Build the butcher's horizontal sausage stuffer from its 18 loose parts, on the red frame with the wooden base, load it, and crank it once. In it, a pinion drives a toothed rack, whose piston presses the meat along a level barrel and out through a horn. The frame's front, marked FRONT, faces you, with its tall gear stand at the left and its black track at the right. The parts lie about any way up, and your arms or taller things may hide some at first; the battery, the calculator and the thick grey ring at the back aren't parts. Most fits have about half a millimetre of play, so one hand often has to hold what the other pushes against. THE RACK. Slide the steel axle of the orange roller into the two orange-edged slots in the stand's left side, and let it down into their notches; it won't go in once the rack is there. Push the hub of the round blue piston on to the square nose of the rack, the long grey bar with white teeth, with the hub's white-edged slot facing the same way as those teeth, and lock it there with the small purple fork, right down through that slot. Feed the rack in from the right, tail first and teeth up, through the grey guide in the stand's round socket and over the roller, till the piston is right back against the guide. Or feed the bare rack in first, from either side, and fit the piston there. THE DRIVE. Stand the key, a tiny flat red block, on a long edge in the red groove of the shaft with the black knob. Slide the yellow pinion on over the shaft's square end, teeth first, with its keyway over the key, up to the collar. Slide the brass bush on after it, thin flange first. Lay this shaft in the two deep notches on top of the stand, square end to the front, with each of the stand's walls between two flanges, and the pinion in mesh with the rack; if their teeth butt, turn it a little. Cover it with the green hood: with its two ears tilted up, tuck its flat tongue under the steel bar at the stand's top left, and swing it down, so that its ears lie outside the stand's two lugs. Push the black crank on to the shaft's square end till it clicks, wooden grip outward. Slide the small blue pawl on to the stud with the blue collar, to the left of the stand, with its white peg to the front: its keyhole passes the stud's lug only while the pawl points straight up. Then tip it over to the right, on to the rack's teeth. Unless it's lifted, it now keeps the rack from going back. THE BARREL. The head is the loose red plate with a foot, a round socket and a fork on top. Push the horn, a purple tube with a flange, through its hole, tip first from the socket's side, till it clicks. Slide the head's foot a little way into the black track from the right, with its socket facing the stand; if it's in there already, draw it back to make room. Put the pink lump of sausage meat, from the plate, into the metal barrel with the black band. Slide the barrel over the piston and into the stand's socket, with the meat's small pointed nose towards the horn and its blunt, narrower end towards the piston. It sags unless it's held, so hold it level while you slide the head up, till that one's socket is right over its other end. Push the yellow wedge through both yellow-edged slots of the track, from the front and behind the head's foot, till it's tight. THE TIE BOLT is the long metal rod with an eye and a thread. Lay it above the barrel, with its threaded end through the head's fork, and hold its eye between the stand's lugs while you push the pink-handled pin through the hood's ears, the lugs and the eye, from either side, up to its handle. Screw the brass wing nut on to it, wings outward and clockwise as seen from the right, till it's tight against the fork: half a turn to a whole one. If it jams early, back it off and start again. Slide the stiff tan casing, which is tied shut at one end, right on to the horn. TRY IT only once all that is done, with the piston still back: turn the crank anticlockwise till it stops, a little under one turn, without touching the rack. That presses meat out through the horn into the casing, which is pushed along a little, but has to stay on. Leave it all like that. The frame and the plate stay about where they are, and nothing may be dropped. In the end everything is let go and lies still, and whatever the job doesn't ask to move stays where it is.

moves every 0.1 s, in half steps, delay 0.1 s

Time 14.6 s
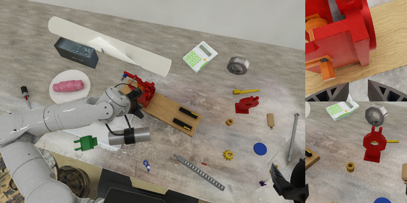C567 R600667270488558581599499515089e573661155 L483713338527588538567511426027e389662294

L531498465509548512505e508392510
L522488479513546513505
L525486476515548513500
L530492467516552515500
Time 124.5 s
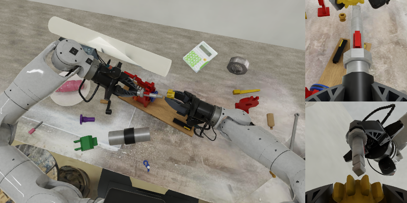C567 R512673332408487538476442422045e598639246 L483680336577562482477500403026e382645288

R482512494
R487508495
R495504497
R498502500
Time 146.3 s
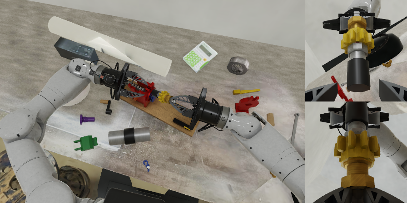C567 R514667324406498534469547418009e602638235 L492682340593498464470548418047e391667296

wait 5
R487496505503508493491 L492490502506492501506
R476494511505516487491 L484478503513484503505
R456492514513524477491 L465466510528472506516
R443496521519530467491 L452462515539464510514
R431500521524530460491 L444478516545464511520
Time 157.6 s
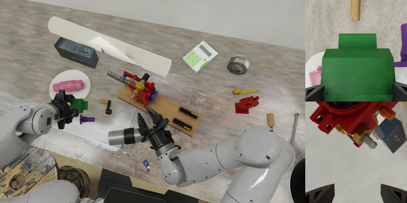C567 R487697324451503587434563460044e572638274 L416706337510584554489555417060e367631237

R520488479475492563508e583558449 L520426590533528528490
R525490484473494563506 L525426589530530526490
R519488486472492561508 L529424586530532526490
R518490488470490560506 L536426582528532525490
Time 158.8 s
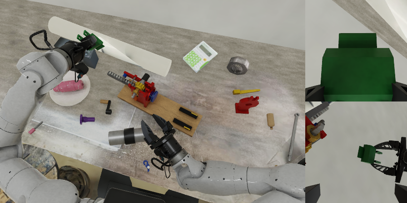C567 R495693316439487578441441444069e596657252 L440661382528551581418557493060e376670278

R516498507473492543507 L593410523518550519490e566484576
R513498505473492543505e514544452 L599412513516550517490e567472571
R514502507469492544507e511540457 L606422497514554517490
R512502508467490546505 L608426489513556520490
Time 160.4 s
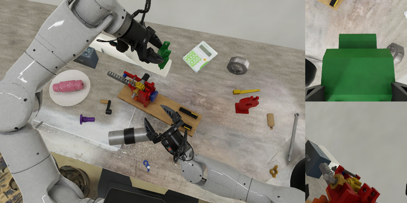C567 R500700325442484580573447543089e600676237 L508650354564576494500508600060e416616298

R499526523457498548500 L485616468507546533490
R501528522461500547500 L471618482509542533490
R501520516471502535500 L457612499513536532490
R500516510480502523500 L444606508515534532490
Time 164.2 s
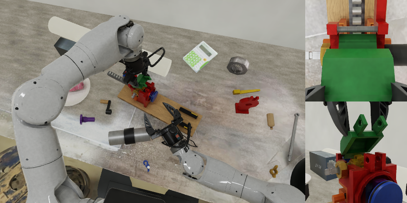C567 R500707330447491584585500553089e598679240 L486695356513599492549500587060e428618301

L495512505509500514490
L497514503513500522490e540474485
L500510502516500525490e550468483
L502506500516502527490
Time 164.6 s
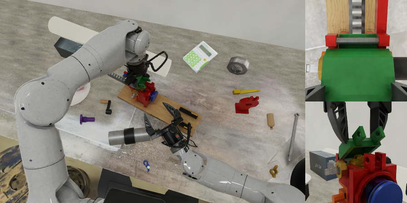C567 R500707330447491584585500553089e598679240 L485698357502600499549500587060e433616300

L504502499515502523490
L504504499513502520490
L502500502506500511490
hold
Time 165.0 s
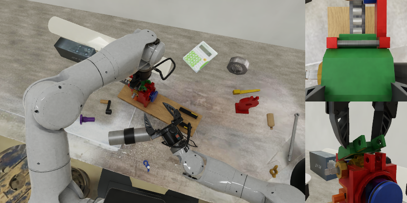C567 R500707330447491584585500553089e598679240 L485700357487599507549500587060e440613298

L498496502
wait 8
L502502500503500505490
L502504500506500511490
L503508497510502516490
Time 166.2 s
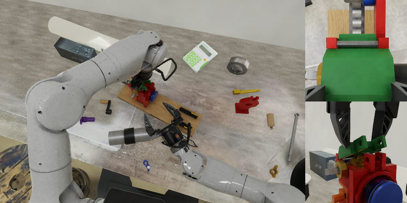C567 R500707330447491584585500553089e598679240 L485700357483598509548500588060e442612297

L503508497510502518490
L503510497511502520490
L503510497511502520490e553496482
L503510497511502520490e557498479
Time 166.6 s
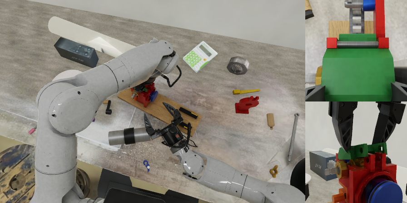C567 R500707330447491584585500553089e598679240 L485701357471594516549500587060e450612296

L503508497511500520490
L503508497508500517490
L503508497507502515490
L502506500504502509490
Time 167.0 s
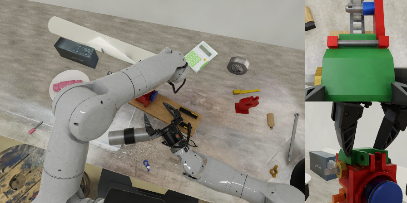C567 R500707330447491584585500553089e598679240 L486702357459588523549500587060e459612293

L502504500
hold
hold
hold
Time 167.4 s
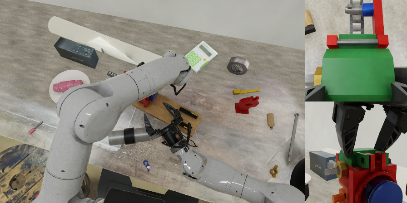C567 R500707330447491584585500553089e598679240 L486703357457587524549500587060e461613292

L500500500500498498490
L502498500
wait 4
R511500512 L500500500500500500517
R524500524 L500500500500500500517
R549498547 L507486496500500500514
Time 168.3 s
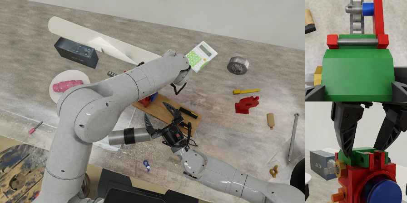C567 R501707331446491584584501554089e598679240 L486703357457587524549500587067e461613292

R567496561 L512472491
R561496554 L520456479500500498500
R543496538 L520450469
R518498517 L510458434497498495490
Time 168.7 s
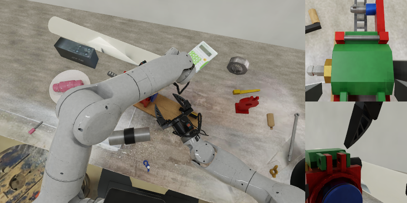C567 R511707341447491584584501554089e599676239 L488697353457588522548501588075e461610289

R508498507 L499468404492496490490e472436449
L495482393489500486484e460436447
L493490393491502488489
L498510390491506486485
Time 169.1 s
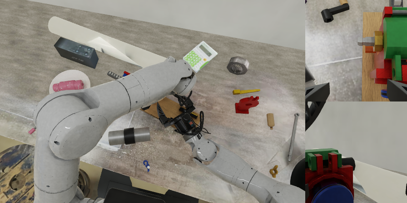C567 R513707342447491584585500553089e600676239 L489693334464592516546503589059e455600281

L501524391490510484490
L501536391488512482486
L503542393488514482491
L506550394490518484493
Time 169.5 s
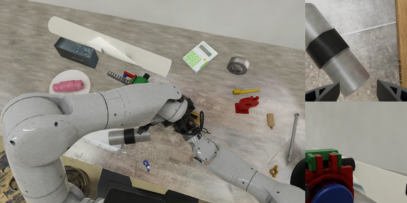C567 R513707342447491584585500553089e600676239 L490698314474596511551504586044e444594278

L506554396490518484500
L506560396488520484500
L506562398486522483500e487512517
L505560403486520485500e498512517
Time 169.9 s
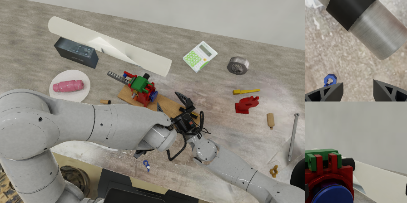C567 R513707342447491584585500553089e600676239 L492710291490599506564501577037e436596282

L503556411491520488500
L504542432492516492500
L500530451493510495500
L501516477497504497500
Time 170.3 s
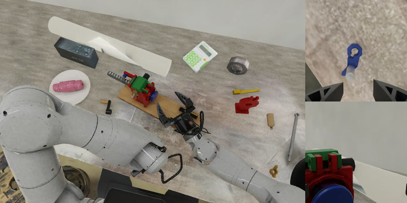C567 R513707342447491584585500553089e600676239 L494719276499600501572500569037e437599285

L497506488
L499502496
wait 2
L499516496
L499532496
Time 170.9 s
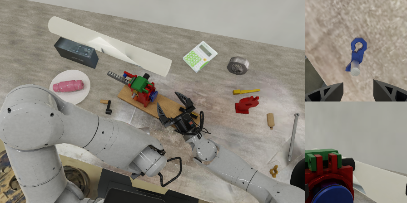C567 R513707342447491584585500553089e600676239 L494721275500600501573499568037e438600287

L495556495
L495572495500500500500
L494564493
L494548491
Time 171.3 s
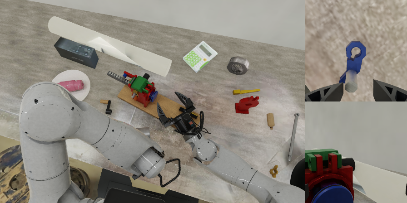C567 R513707342447491584585500553089e600676239 L494730275502600502573497568037e443605291

L497526497498500500464
L497510497498500500464
L500502500500500500478
L500500500500500500491
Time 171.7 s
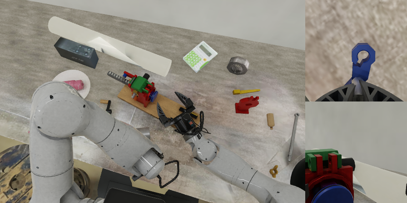C567 R513707342447491584585500553089e600675239 L494736274501600501573499568011e446608294

L500500500500500500491
L500502500500500500491
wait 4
R489494505494496493500 L500484500
R479486509489490488500 L500468500
R462466514481478480500 L508440500497500497491
R453460518473470471500 L512424499494502493491
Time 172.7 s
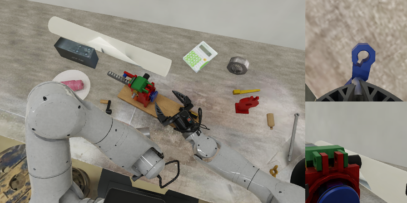C567 R511706343444498582583499556089e600674240 L493734273500600500573500568011e445607293

R447444522473466469500 L526404498489506488491
R446448524472464467500 L533392493484508483491
R445450528474464467500 L541386499481506480491
R443452531472464467500 L539384500480504482491
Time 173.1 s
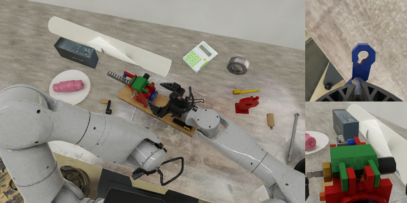C567 R500700346428530563565498576089e598663248 L497716271506599490576502565011e432600287

R454462524478472476500 L538384504479502480491
R468470521489482486500 L534384507477502480491e439516501
R486492511494492493500 L531384510475498479491e445524510
R497498507 L531386512473496477491
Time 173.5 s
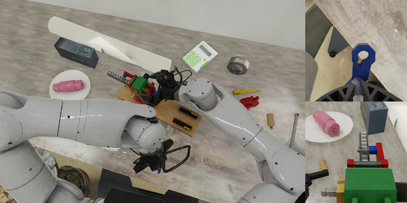C567 R491693350425551541548501588089e589653263 L504693270517595473578504562011e419600284

L525386521469494478491
L523386530467492479491
L516394546466484477491
L510398555464480475491e462544523
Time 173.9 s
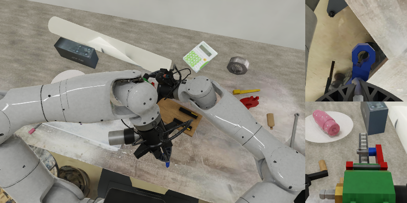C567 R490693351425552540547501588089e588652264 L509667274534580452576507565011e410606287

L498412574462472476491e452554523
L488424587462466476491
L477448599464462477491
L468466607466458477491
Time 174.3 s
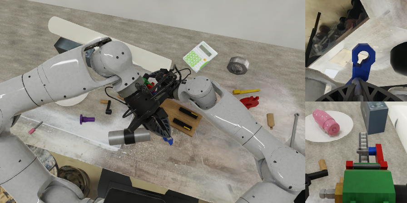C567 R490693351425552540547501588089e588652264 L509649289558558443563513577011e401615289

L460488609471454480491
L454502608475454481491
L449516605477454480491e435574482
L447528604478452482491e437576475
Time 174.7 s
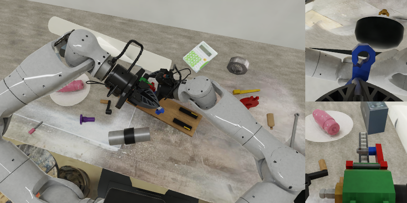C567 R490693351425552540547501588089e588652264 L502646309579540453542520588011e390624288

L445540596480452482491
L444546590484452483491
L441556585486450485491
L440560581486450485491
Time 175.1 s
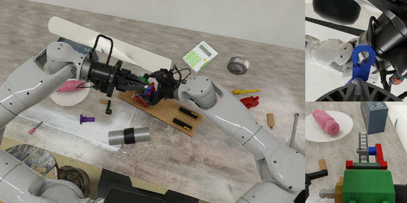C567 R490693351425552540547501588089e588652264 L491654332596523484508529595011e378639280

L440566572486450485491
L439572569489448486491
L439580558489446486491
L440584552491444486491
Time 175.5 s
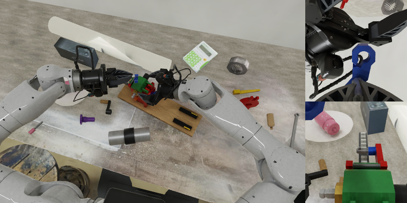C567 R490693351425552540547501588089e588652264 L479667348597512521476537590011e370649270

L442590543491442486491
L444592535491444486491
L453588520491448488491
L462584512494452489491
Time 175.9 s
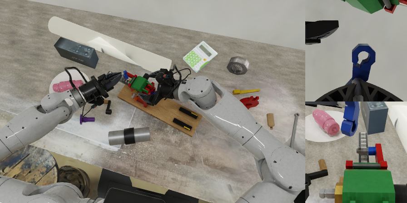C567 R490693351425552540547501588089e588652264 L466684359580504559445544571011e366655262

L470576502495456489491
L477578497494458491491
L486566491494468493491
L495554489495476495491e516516535
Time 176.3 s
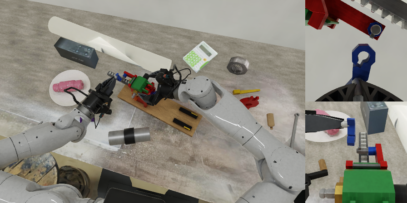C567 R490693351425552540547501588089e588652264 L458697362556499583429550549011e367656265

L500530492496488499491e507518515
L506522489
L501506496
hold
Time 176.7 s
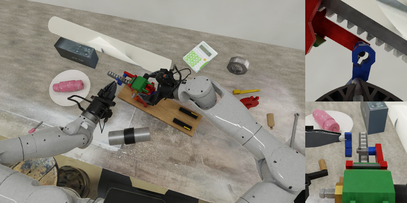C567 R490693351425552540547501588089e588652264 L458703361549500587426552542011e369657269

hold
L503496503502498498491
L508494507501496496491
L507498505
L504500501
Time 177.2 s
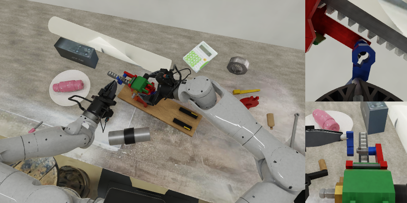C567 R490693351425552540547501588089e588652264 L458702361548499588426553541011e370658271

hold
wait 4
L498500500500498502491
hold
L503498497
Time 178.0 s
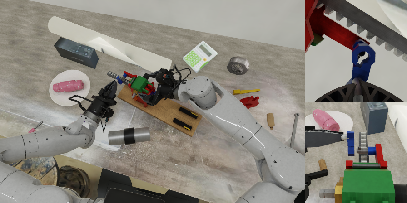C567 R490693351425552540547501588089e588652264 L458702362547500588425553540011e370658271

L507498505
L508498510
L506498509
L503496503
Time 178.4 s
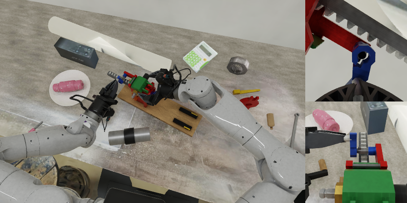C567 R490693351425552540547501588089e588652264 L459703362547500588425553540011e371658273

hold
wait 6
L503500503
L506500509
L506500507
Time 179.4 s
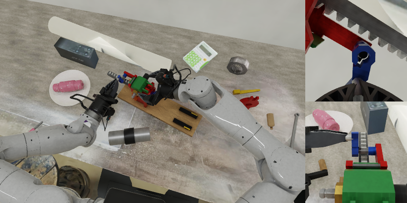C567 R490693351425552540547501588089e588652264 L459702363547500588425553540011e371658273

hold
hold
hold
L504500507
L507500513
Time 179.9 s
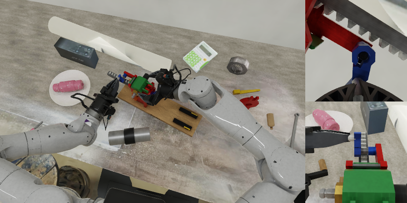C567 R490693351425552540547501588089e588652264 L460702364547500588425553540011e372658274

L510498516
L510498516
L506498511
L503498503
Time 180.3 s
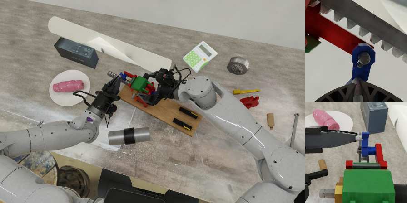C567 R490693351425552540547501588089e588652264 L462702367547500588425553540011e373658277

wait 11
L502498502505502505490
L502498500508500510490
L503498497513500520490
L505498497516500527490
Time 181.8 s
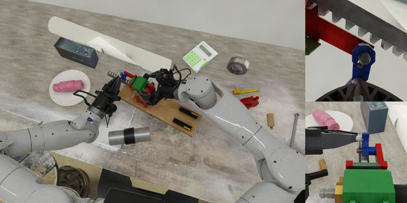C567 R490693351425552540547501588089e588652264 L462702367547499588422546542011e373658277

L505498497515500523490
L504498499510500516491e499510496
L502498500504500507490e496510493
hold
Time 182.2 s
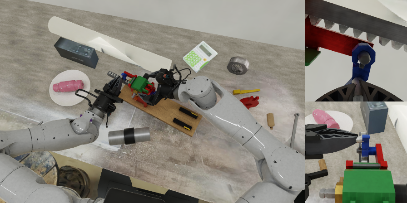C567 R490693351425552540547501588089e588652264 L463702366548498588417531546011e374658278

hold
hold
L502500498506500509490
L503500497512500518490
L507500496519500529490
